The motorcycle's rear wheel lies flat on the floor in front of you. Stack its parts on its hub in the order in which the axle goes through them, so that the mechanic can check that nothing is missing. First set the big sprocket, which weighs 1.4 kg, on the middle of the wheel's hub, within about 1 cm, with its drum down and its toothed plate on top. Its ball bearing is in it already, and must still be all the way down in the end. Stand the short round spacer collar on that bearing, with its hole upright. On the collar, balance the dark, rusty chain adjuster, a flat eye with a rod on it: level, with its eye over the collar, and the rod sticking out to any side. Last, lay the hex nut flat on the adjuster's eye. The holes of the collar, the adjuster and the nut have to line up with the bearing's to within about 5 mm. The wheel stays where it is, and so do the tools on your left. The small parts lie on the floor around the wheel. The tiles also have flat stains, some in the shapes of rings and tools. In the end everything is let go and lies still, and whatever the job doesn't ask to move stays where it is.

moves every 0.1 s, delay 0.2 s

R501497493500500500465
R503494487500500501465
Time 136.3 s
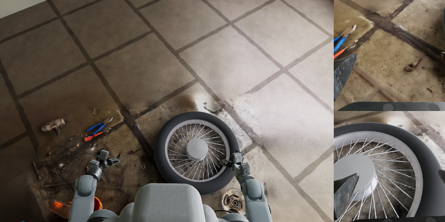C563 R591830353481558579597499524101e606765204 L424830353521559578596502473102e415770205

R507493467497493500473
R510493451495487499491
R516496440493482496500
R515499434492479496500
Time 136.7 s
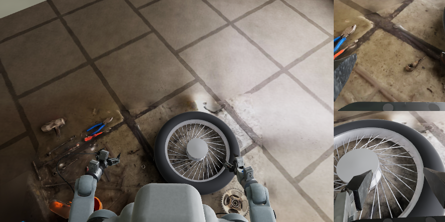C563 R591828346477559578596501528068e607761200 L424830353521559578596502473102e415770205

R518502432491477494500
R519505432490477494500
R519512434491476493500
R519519435492475492500
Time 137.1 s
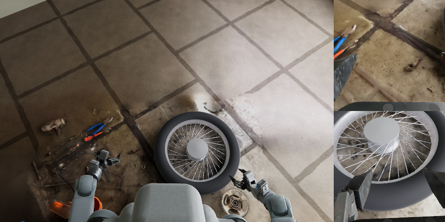C563 R597827321459567562583500555067e619739192 L424830353521559578596502473102e415770205

R517533441492476491500
R515544448493476491500
R509552461494478493500
R507556473495481493500
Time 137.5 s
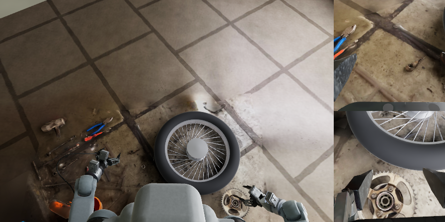C563 R605834296450578537558498582067e627725194 L424830353521559578596502473102e415770205

R505548487497486494500
R502541493497489496500
R501527499498493497500
R502516501499497498500
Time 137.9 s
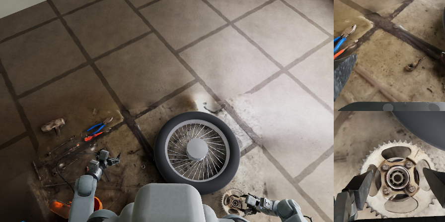C563 R608857283451585516531500595067e633729207 L424830353521559578596502473102e415770205

R502507501
R501503500
hold
hold
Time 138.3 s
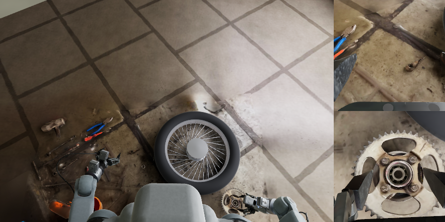C563 R608863283452587513526500596067e634733211 L424830353521559578596502473102e415770205

hold
R500504502
R500508503
R500516502500501500500
R500522501
R500522500
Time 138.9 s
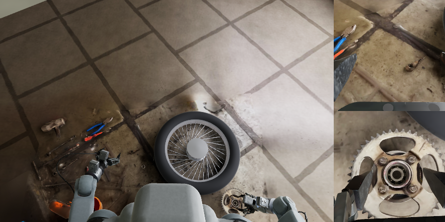C563 R608864284452587513526500596067e633735211 L424830353521559578596502473102e415770205

R501518501
R501512500
R500507500
R500503500
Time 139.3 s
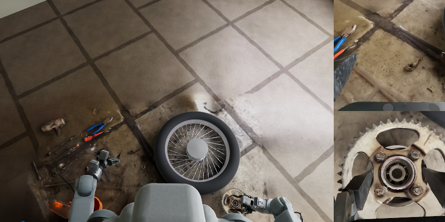C563 R608873284452587513527500596067e631742213 L424830353521559578596502473102e415770205

hold
hold
hold
R500500500500500500460
R500500500500500500460
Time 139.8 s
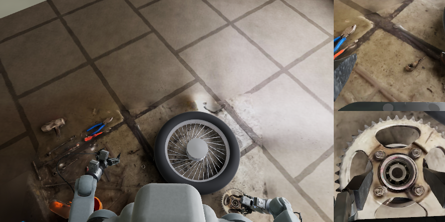C563 R608874284452587513527500596067e630743213 L424830353521559578596502473102e415770205

R500500500500500500460
R500500500500500500460
R500500500500500500460
R500500500500500500460
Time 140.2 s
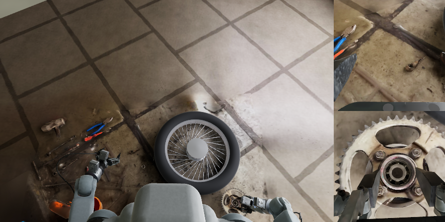C563 R608874284452587513527500596047e630743213 L424830353521559578596502473102e415770205

R500498500
R500496500
R500487500
R500479501
R498466508
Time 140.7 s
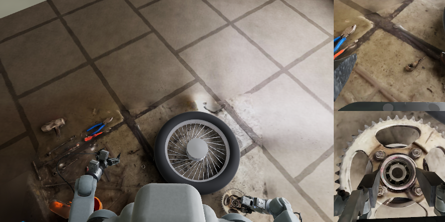C563 R608874283453587513528501596047e631742213 L424830353521559578596502473102e415770205

R495457514503500501490
R490448520
R485442524502501501490
R477445535
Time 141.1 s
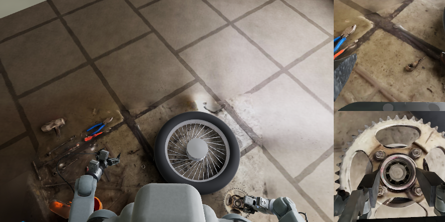C563 R609864283453587513529501596047e634734211 L424830353521559578596502473102e415770205

R471451544502500501490
R467463551
R465473554503500502490
R466483552503500502490
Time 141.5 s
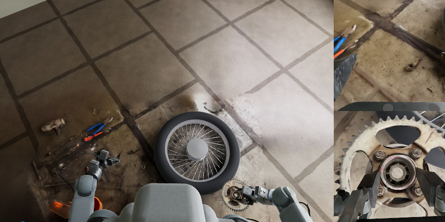C563 R601845295454588514532502595047e637725213 L424830353521559578596502473102e415770205

R468489547
R470492545501500501490
R471492546
R470492549502501501490
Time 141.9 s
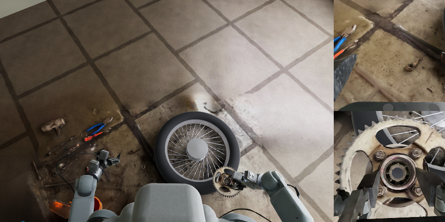C563 R589841312454588515533501594047e639730224 L424830353521559578596502473102e415770205

R468492551503501502490
R466491556503501502490
R465491558502502501490
R464491560502502501490
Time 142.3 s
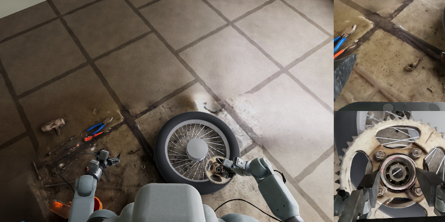C563 R578841329455588516535501594047e635745236 L424830353521559578596502473102e415770205

R464492560502501502490
R466496557502501502490
R469498555
R475502544
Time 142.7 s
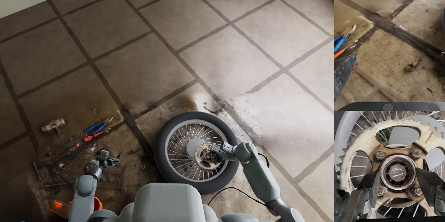C563 R564842350455588517538501593047e625759252 L424830353521559578596502473102e415770205

R480505535502501501490
R490506521
R495504513
R497497508
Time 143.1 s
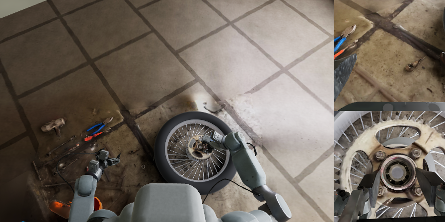C563 R554846364455588518539501592047e616766265 L424830353521559578596502473102e415770205

R497492508
R496489508
R496489508
R496489507
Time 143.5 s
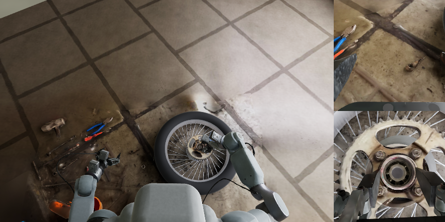C563 R555849364456588518539501592047e615767266 L424830353521559578596502473102e415770205

R495490507
R496491506
R497494504
R499497502
hold
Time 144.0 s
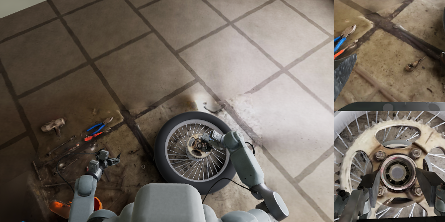C563 R554847366455587519539500592047e615766267 L424830353521559578596502473102e415770205

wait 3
R499501501
R498502503
R498506502
R499510501
R501511499
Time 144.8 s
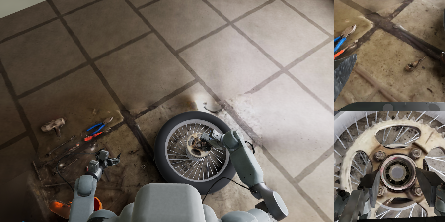C563 R553847367454587520539500592047e614767267 L424830353521559578596502473102e415770205

R502509499
R502506499
R501505499
R500504499
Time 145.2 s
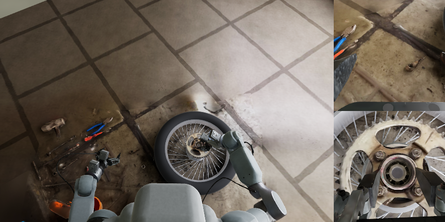C563 R552849367454587519539500592047e613767268 L424830353521559578596502473102e415770205

R500504498
R501503499
R501503499
R501502499
hold
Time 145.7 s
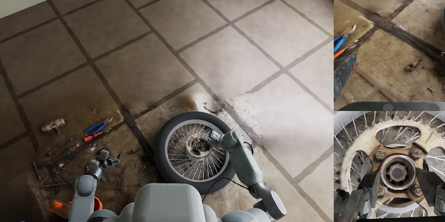C563 R553850367454587519539500592047e613768268 L424830353521559578596502473102e415770205

hold
R500501499500500500516 L505497495500500499460
R500501500500500500516 L510494489499500498460
R500496499500500500514 L522494477494498500460
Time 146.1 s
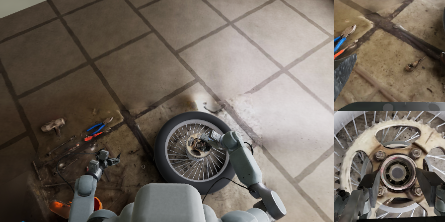C563 R553850367454587519539500592047e613768268 L424830353521559578596502473097e415770204

R503496495498501499505 L530494468489496503474
R504489494 L534492471490497503486
R505484495 L529492478492498502494e502496492
R515472495 L522496483493498501500e470483502
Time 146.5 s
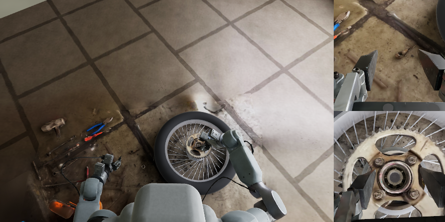C563 R551847369454586520539499592061e613767268 L430830344517567572597500477053e419769199

R524464494 L519497485494499501500
R545469494 L518500482493500503500
R558478491 L521500480492500502500
R570492488 L524500477490499502500e454475537
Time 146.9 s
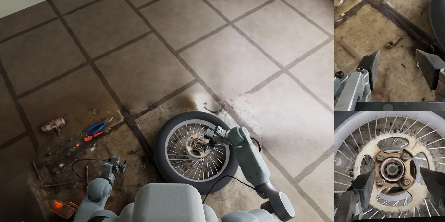C563 R558833368453586520539500592061e620761266 L440828336512575565598500482047e407762201

R572501487 L525499477490498503500e462483544
R572508486 L531497474488498503500
R573509487 L534497470486497502500
R564512488 L534496473486497502500e498515547
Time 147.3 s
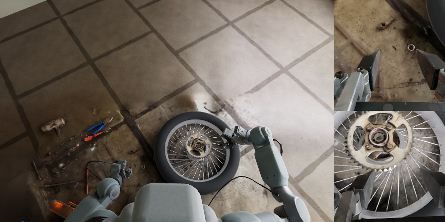C563 R583826366453586521538498593061e629753262 L448829327507585552599500487047e390754215

R556513489e510484500 L532497474486497501500e509522542
R536512491e507487502 L526497481489498501500
R526513492 L522498485492498500500
R511511494 L517500488494498500500e507510523
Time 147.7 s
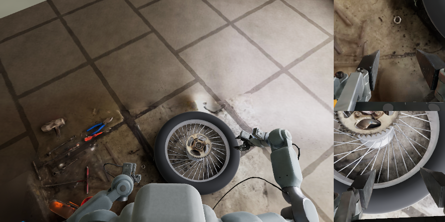C563 R605828364453586521538499592061e633747261 L460829315502594533600500493047e389760232

R506508495 L513501489494498500500e493496537
R502506495 L509502491494499501500
R502506494e504493501 L509502492495499501500
R502506494e505491501 L510503492495499501500e488476558
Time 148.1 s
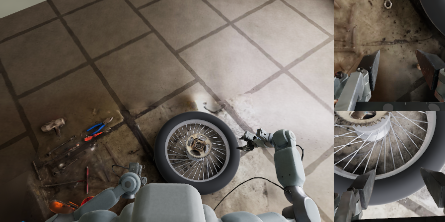C563 R609830364454586521539499592061e633746261 L467829309502597523600499496047e391763243

R505504496 L510504490494499502500e493477557
R502502499 L509506490493498502500
L512508488492498501500
L517514483489497501500e513495541
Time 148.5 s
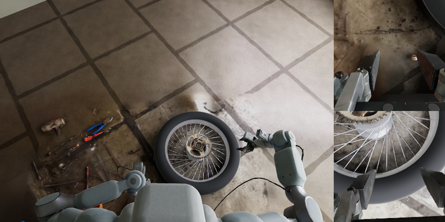C563 R609831363454587520539500592061e634744261 L472830304501599514600499499047e387756263

L521520479486496501500e519501538
L523535477481494501500
Re504492501 L524548474477492500500
Re504492502 L517556480478492500500
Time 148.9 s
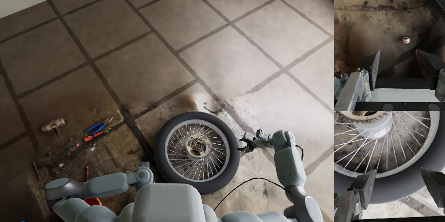C563 R609832363454587519539500592061e634744261 L481837295501600494600499505047e392756277

R502500499 L511558485479492500500e524512515
L505557491482493500500e522508516
L498555499485494501500
L496546499488495500500
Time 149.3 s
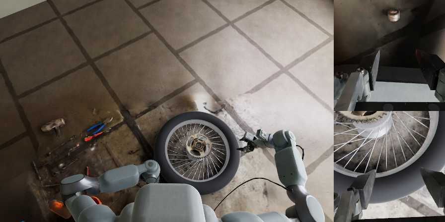C563 R610831363454587520539500592061e635742262 L490855287507594466599498514047e402763282

L495539499490496500500
L496526499493497501500
L497517500496498501500
Re503494501 L499508500
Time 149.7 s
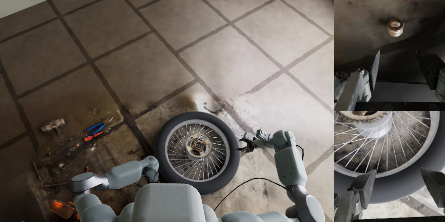C563 R609831362454587519539500592061e635742262 L490874286511586450598499521047e411768285

Re502495501 L499503499
hold
hold
R499501499
